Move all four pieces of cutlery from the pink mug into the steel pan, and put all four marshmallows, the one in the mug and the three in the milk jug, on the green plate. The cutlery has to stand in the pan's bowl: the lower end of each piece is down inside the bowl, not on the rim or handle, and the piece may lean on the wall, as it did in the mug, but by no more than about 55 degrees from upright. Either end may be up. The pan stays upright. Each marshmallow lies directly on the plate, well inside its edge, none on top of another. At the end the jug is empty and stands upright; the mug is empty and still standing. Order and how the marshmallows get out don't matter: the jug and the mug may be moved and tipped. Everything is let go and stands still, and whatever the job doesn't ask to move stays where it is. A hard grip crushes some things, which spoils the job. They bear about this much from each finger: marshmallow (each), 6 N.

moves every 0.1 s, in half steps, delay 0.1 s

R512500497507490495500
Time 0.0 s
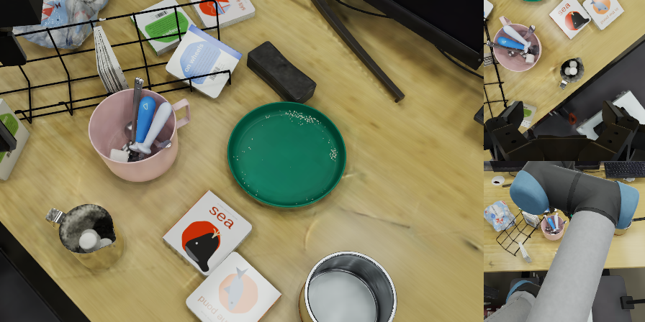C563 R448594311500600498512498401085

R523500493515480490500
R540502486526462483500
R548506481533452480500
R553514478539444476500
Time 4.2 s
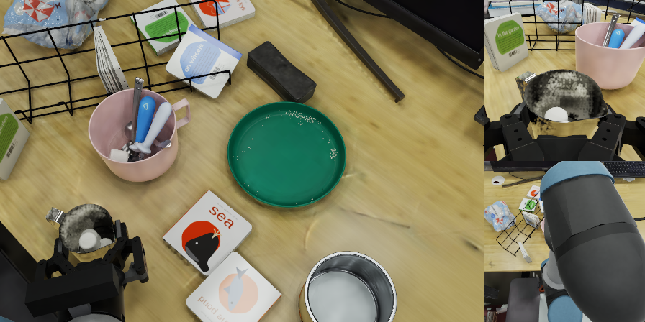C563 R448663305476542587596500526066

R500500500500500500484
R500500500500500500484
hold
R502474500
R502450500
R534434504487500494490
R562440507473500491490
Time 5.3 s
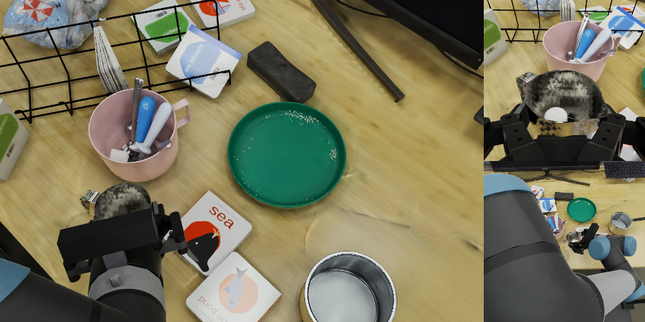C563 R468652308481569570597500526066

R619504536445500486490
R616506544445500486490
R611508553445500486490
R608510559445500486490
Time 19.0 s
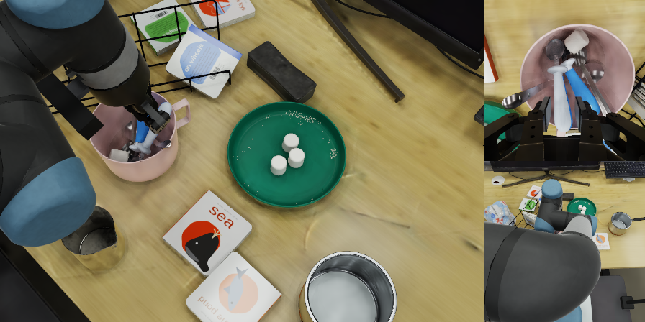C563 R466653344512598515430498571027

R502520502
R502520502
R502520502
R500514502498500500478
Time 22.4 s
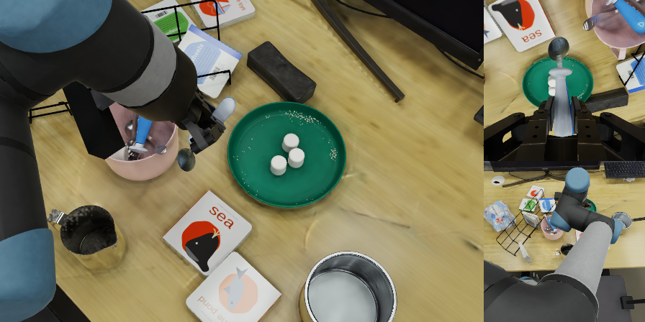C563 R495628324535592520462494592019

R608506402498550498490
R608508402498550498490
R610506404500550498490
R608506404500548498490
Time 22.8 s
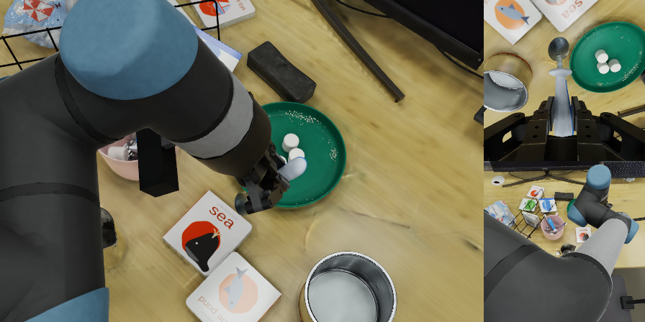C563 R512628308540591509489495599019

R608506402498550498490
R604506405498548500490
R599506411498546498490
R577506430500534500490
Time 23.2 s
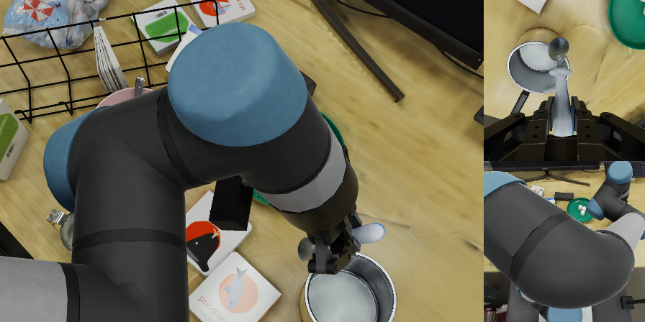C563 R534629289542591495522495597019

R559506446498526500490
R529504473500514500490
R514504487500506500490
R498504500
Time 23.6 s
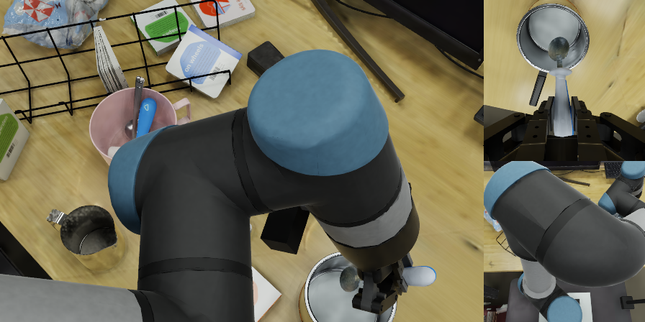C563 R541629282541590490533495594019

hold
hold
hold
R496524502
R494544503
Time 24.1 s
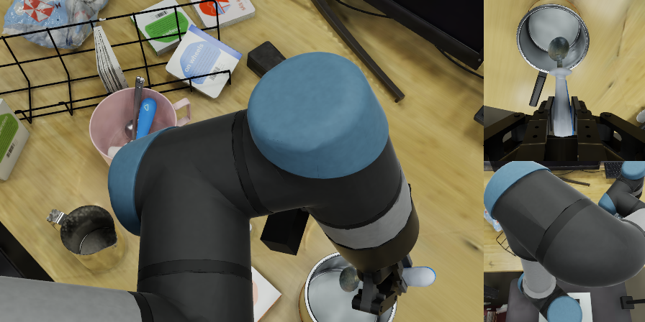C563 R541630282541591490533495594019

R489570505
R487578507
R485582506
R487576507
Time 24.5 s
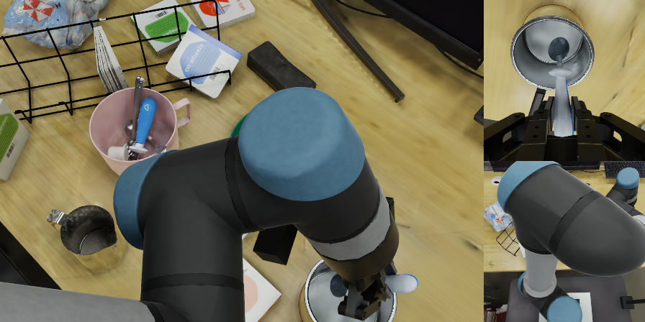C563 R539643283541591490533495594019

R489556505
R491540505
R494526503
R494526503
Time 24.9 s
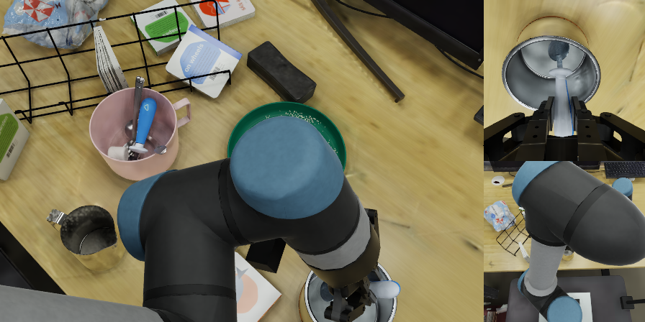C563 R538650284541591490533495594019

R496518502500500500514
R496512502500500500512
R498504502500500500512
R498504502500500500506
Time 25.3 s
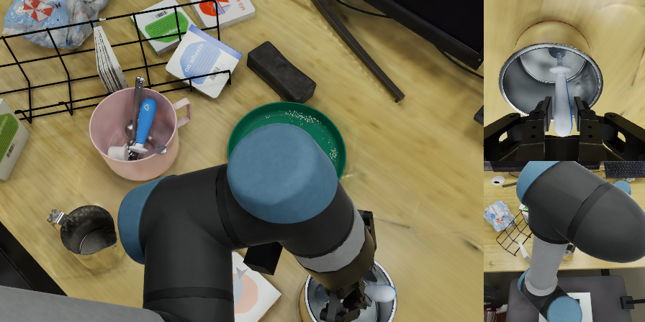C563 R538653284542590490533495594031

R498504502
R498504502
hold
hold
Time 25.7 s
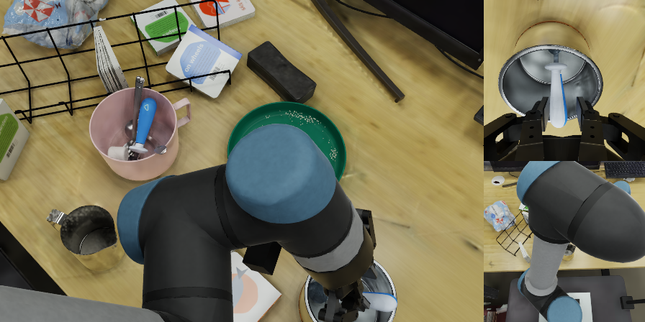C563 R537653284542590490533495594031

hold
R492474501
R486448502
R472420519498492502500
R462412532498484504500
R434438567495462506500
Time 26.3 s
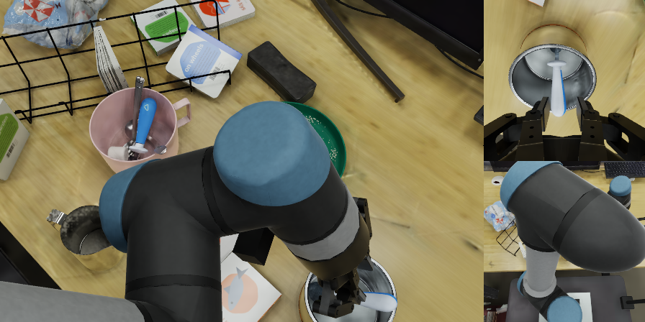C563 R533642287540591491529497596031

R413470591495446507500
R395494611493434509500
R395494609493436511500
R393494610493436511500
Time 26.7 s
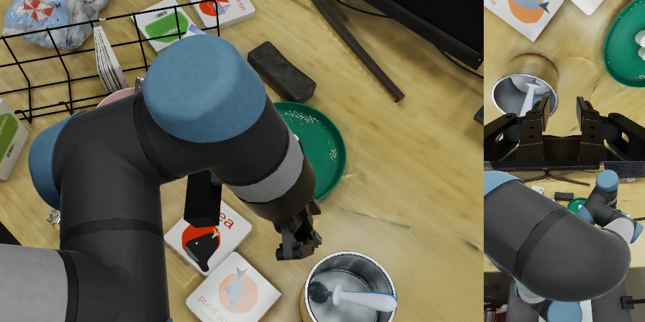C563 R515639304536593501494501600031

R395496609493436511500
R393496610493434511500
R393496608493434511500
R391496610495434511500
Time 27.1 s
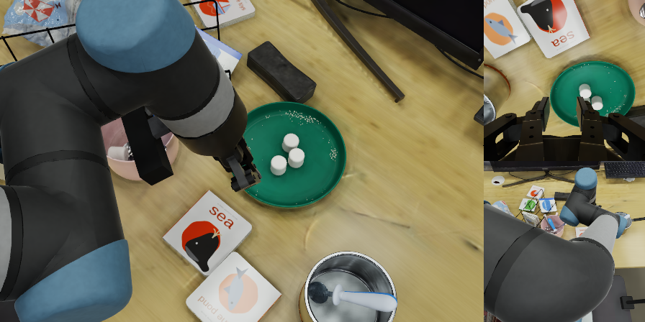C563 R496639324526596509454504589031

R393496608495436511500
R393496610495436511500
R395494609493434509500
R399494603495438509500
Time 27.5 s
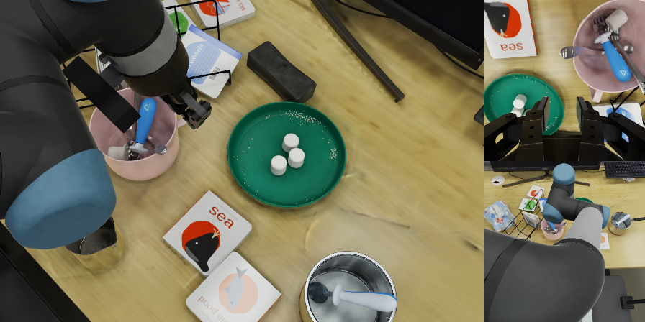C563 R476639344514598514423502563031

R406496598495442509500
R429496576495456507500
R447498560497464506500
R474496529498482502500
